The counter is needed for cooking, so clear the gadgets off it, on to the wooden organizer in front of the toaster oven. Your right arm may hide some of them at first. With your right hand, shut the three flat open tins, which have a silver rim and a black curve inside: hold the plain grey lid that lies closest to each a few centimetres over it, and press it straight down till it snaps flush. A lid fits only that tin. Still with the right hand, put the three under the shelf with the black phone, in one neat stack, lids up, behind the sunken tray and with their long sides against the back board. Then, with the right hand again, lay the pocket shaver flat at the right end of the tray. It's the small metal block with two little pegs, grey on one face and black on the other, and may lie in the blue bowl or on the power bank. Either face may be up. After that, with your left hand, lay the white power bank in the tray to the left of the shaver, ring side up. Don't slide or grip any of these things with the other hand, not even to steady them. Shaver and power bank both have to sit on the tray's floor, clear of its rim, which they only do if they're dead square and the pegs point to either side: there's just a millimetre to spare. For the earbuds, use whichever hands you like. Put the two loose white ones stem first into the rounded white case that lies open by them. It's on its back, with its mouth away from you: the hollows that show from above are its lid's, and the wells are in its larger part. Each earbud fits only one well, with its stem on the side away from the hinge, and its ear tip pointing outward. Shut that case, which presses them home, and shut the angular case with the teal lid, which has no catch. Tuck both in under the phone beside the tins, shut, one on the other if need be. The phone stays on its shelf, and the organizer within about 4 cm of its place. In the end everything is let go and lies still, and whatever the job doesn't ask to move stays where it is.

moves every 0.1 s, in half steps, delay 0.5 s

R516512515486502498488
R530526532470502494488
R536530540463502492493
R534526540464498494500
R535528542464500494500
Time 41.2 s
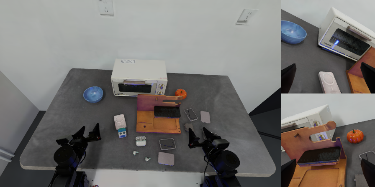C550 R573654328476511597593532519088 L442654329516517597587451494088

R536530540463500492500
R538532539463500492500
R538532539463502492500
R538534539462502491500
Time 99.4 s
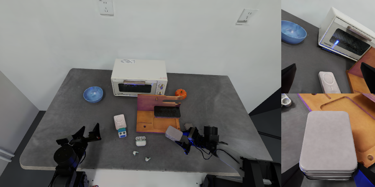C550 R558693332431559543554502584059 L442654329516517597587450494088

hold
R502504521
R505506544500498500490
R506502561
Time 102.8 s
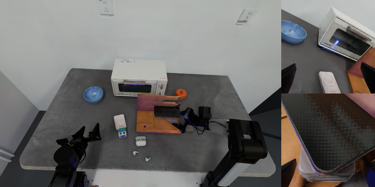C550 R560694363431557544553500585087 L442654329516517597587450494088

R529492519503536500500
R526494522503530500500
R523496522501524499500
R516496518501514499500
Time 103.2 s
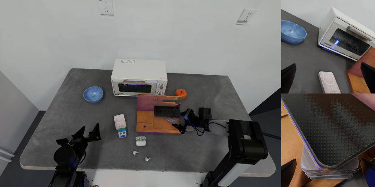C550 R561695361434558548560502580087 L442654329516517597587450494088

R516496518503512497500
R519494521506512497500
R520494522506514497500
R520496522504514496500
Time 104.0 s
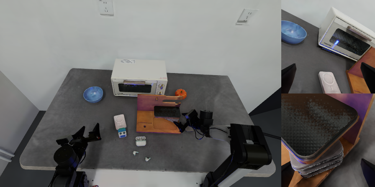C550 R566694365445557561575503566087 L442654329516517597587450494088

R510498507501506496500
R510500507
R509500505
R509500505
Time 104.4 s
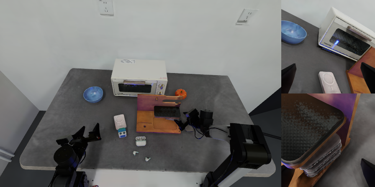C550 R568694367449557564579502561087 L442654329516517597587450494088

R507500504
R506500503
hold
hold
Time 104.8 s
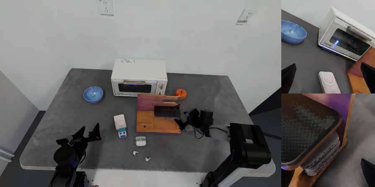C550 R568694367450557565580502560087 L442654329516517597587450494088

hold
hold
R516492477
R531486453499504499500
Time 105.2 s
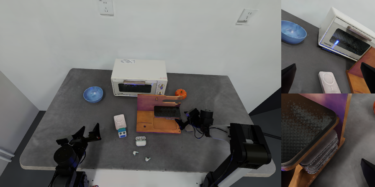C550 R569694368452558566581501559087 L442654329516517597587450494088

R533484445
R521488446490512502500
R514490444483524500500
R512492450479532499500
R510496457477536498500
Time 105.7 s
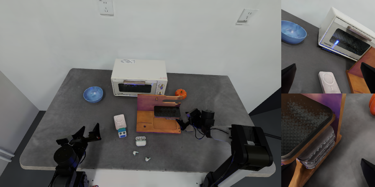C550 R574693365455558568583499556087 L442654329516517597587450494088

R509500462476538499500
R509502462476538499500
R508502463477536501500
R506500467482532499500
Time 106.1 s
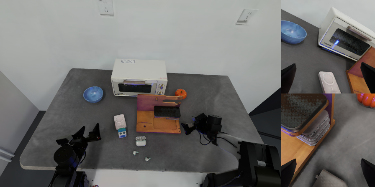C550 R578690355466564569590500544087 L442654329516517597587450494088

R505498474484526499500
R504500484490516502500
R502500486493514502500
R500498486492514500500
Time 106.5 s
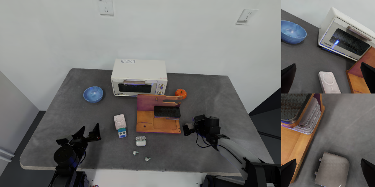C550 R580689349484573566598501522087 L442654329516517597587450494088

R500496486492514500500
R501498487492514500500
R501498487493512502500
R500498492496508502500
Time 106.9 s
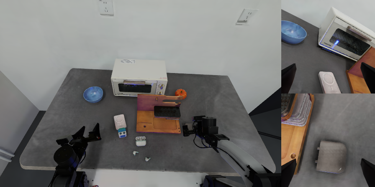C550 R581689345493578562600501510087 L442654329516517597587450494088

R497498494497504503500
R497498497
R496498499
R496498499
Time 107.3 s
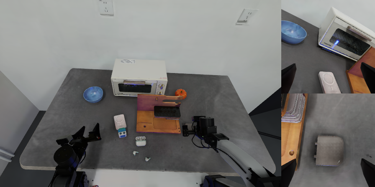C550 R582689343499581559600500501087 L442654329516517597587450494088

R497498500
R496498502
R496498502
hold
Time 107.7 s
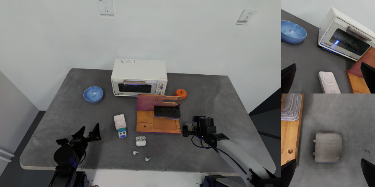C550 R582689342500582558600500499087 L442654329516517597587450494088

hold
hold
R500514511500500500478
R502526518500500500478
R502526524501500499488
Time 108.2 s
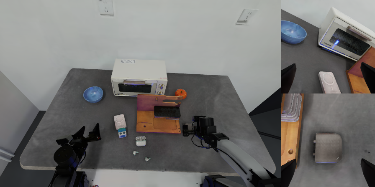C550 R582688342500581558600500499087 L442654329516517597587450494088

R502520521
R502512518
R502510513
R502510513
R502512513
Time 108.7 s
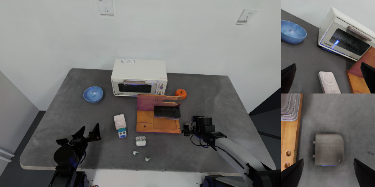C550 R582692344500582557600501499066 L442654329516517597587450494088

R502512510
R500512511
R502508510
R502504504
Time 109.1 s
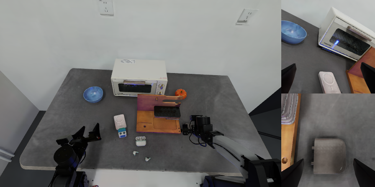C550 R582695347500582557600500499066 L442654329516517597587450494088

hold
hold
hold
R501500501500500500460
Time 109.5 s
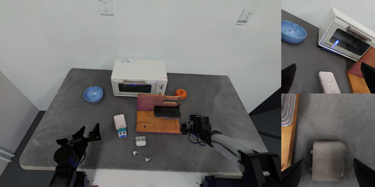C550 R582697348500582557600500499066 L442654329516517597587450494088

R501502501500500500460
R501502501500500500460
R500502500500500500460
R500502500500500500460
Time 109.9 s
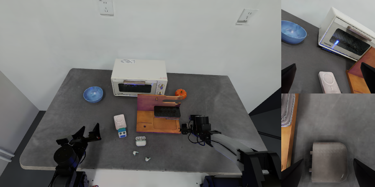C550 R582697349500582558600500499066 L442654329516517597587450494088

R500500500500500500460
R500492497
R500482497
R500474500
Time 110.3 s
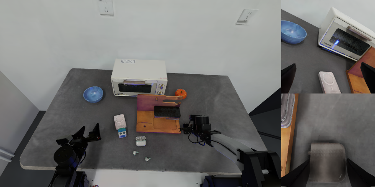C550 R582697349500582558600500499048 L442654329516517597587450494088

R500472503
R500472503
R499472501
R470476496
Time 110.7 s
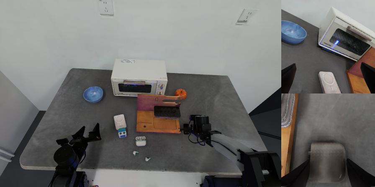C550 R582696348500582557600500499048 L442654329516517597587450494088

R440482493
R446488493
R449490496501508501490
R445490494501508501490
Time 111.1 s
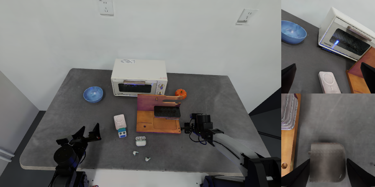C550 R582692348500582557600500499048 L442654329516517597587450494088

R440490493501506501490
R467492497501506499490
R476492499501508499490
R476492499501506499490
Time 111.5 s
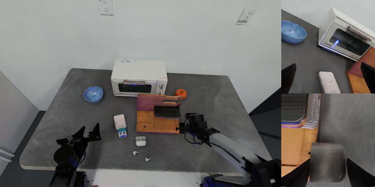C550 R572690347499582557600501500048 L442654329516517597587450494088

R470492499
R479494499
R486494500503506500490
R487492502503506500490
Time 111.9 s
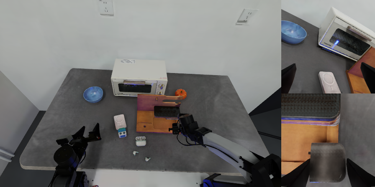C550 R563689345500583556600501499048 L442654329516517597587450494088

R487492502
R487492502
R490494502
R493494502
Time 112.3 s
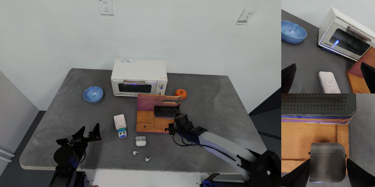C550 R558689344500583556600501499048 L442654329516517597587450494088

R494494503
R499494504
R502494504
R502494504
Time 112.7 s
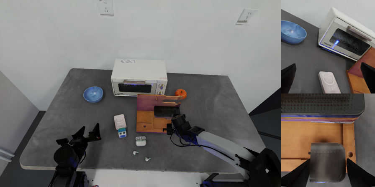C550 R555689344500583556600502498048 L442654329516517597587450494088

R503494503
R502494504
R503494503
R501496501
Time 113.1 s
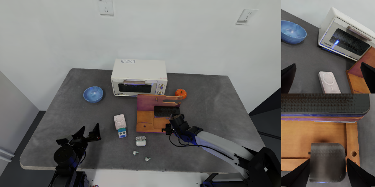C550 R554689344500583556600502498048 L442654329516517597587450494088

hold
hold
hold
R500508520
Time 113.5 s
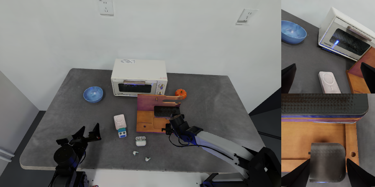C550 R554688344501582557600501497048 L442654329516517597587450494088

R501514540
R499510533
R495512528
R494518527500496500490
R496516524
R496516513
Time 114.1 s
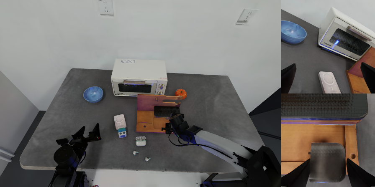C550 R555690347502582557600500496048 L442654329516517597587450494088

R496516507
R496518502
R501512501
R506506500
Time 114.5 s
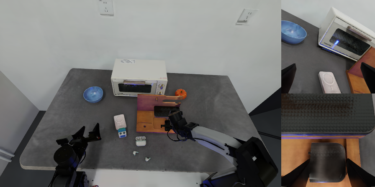C550 R554693351503582557600499496048 L442654329516517597587450494088

R508504500
R508504500
R511504500
R511504500
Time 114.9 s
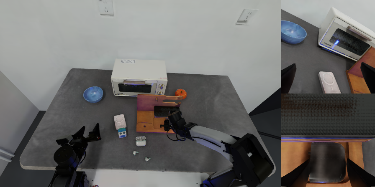C550 R554695352502582557600500497048 L442654329516517597587450494088

R507502498
R507504498
R507504498
R507504498
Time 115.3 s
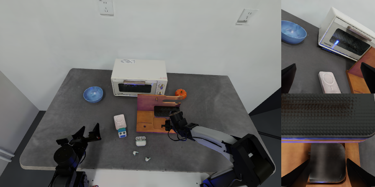C550 R556695352502582557600500497048 L442654329516517597587450494088

R507504498
R507504498
R507504498
R506504497
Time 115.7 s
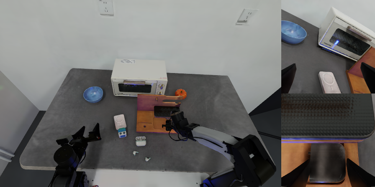C550 R556695352500582557600502497048 L442654329516517597587450494088

R506502497
R504502498
R504502498
R504502498
R504502498
R504502498500502497517 L523522499490498507478
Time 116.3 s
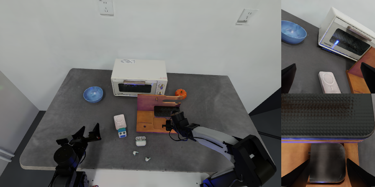C550 R556695352500582558600502498048 L442654329516517597587450494088

R504502498500502497517 L544542498481498515478
R504502498501502499515 L530540498481492515487
R492476482500496503500 L517536500482488513500
R489450465499494504500 L528536499482490513500
R489444459 L534536499482492513500
R495454453493486502500 L537536499483490515500
R499460449487474499500 L542540499481490515500
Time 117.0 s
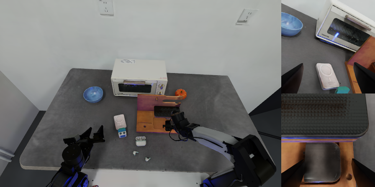C550 R558695352503582557600499496063 L450660328517527595590456496066

R493470461489474500500 L534530499485492510500
R492480465489472500500 L535532501485492510500
R495486465486468500500 L544540500481492515500
R492486473487472502500 L535534498485494513500
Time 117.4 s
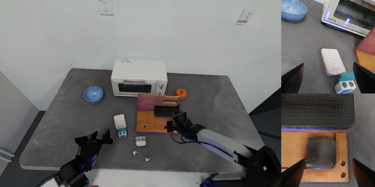C550 R559687345503582556600497499064 L457668328510541591594467504066

R491486472487470502500 L535534498485492513500
R492484468486466500500 L542542496481492517500
R492486473489470503500 L534536496483494515500
R492488473487470502500 L532538495482494513500
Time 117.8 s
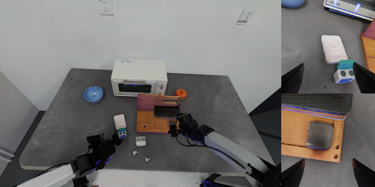C550 R561682338498587549599494515064 L465676328503553584597478510066

R494486469487468502500 L541542495479494516500
R491484475490472502500 L537540493481496515500
R492484470487468502500 L513520495490498507500
R495484465484462502500 L498506496
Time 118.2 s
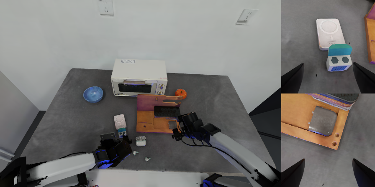C550 R563680333494591541595493531064 L473683327495563578598490515066

R496482460484460502500 L497502497
R493484463484464502500 L496502499
R492486470489470503500 L496502499
R488490483493482504500 L496502499
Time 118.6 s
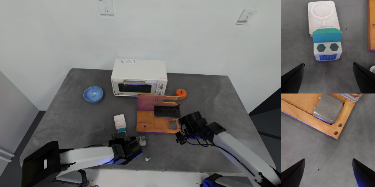C550 R565679328492594532589492546064 L479689327489570571598498517066

R488490486494484506500 L496502499
R487490488496484507500
R487490485493484507500
R487488485493484507500
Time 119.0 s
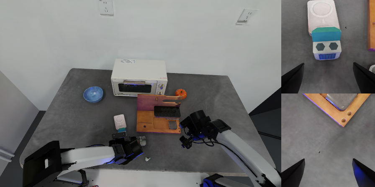C550 R567677322491597521577494563064 L479689327489570571598498517066

R488488483493484507500
R488490486496486507500
R484492493497490509500
R483494498500494508500
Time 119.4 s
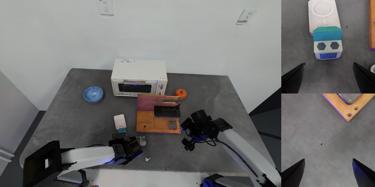C550 R568676320491598516572495569064 L479689326488570570598499517066

R482494499500496508500
R482494499500498508500
R483494500500498508500
R486496500500500508500
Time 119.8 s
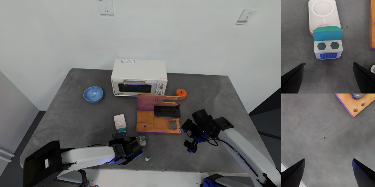C550 R569675317491599512567497574064 L479689326488570570598499518066

R492498500
R496498502
hold
hold
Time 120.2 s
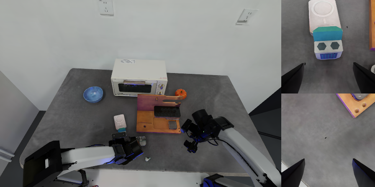C550 R568675317489599511566498575064 L479689326488570570598499518066

hold
L499514516497494500500
L496524527494490500500
L501524531494490497500
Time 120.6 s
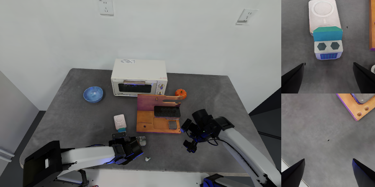C550 R567674317487598511566500575064 L479689327488570570598499518066

L506512517496496496500
L506512514
L505514515
L503516514
L503510508
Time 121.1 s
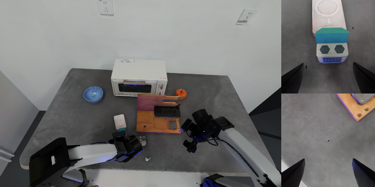C550 R567674317487598512566500575064 L477693330483571568597501523066

L503510508
L502510510
L502514510
L503512511
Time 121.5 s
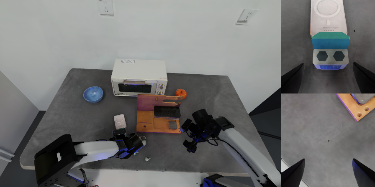C550 R567674317487598512566500575064 L477695333483572568597500524066

L504508507
L504504504
L504504501
L503504500
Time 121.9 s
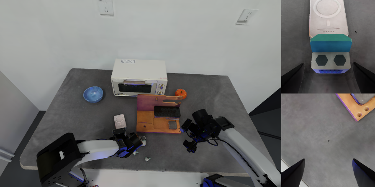C550 R567674317487598512566500575064 L477696334483572568597500524066

L504502498
L503502500
hold
hold
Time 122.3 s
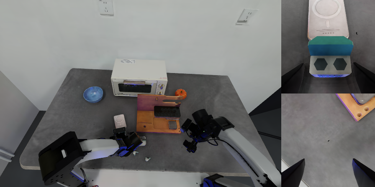C550 R567674317487598512566500575064 L477697335483572568597500524066

hold
hold
hold
L500500500500500500460
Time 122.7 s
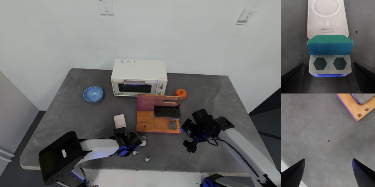C550 R567674317487598512566500575064 L477698335484572567597500524066

L500500500500500500460
L500500500500500500460
L500500500500500500460
L500500500500500500460
L500500500500500500460
